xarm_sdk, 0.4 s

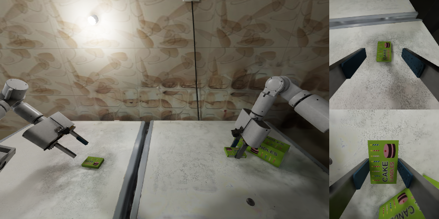R 539 -314 70, 2 22 -98, 100 -8 0, 51. L 540 384 88, -8 -71 -70, -99 13 -2, 72. Base. Camera 50 1 519, 90 0 -44, 0 -100 -1
right.set_servo_cartesian([539.1, -314.4, 69.6, 179.8, -12.6, 85.6])
right.set_gripper_position(457)
left.set_servo_cartesian([539.5, 384.2, 88.4, -178.8, -45.9, -98.3])
left.set_gripper_position(650)
base.move(0.0, 0.0, 0.0)

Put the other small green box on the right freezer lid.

right.set_servo_cartesian([539.3, -315.1, 75.9, 179.6, -12.4, 85.7])
right.set_gripper_position(435)
left.set_servo_cartesian([539.6, 382.2, 93.2, -179.8, -46.1, -98.1])
left.set_gripper_position(643)
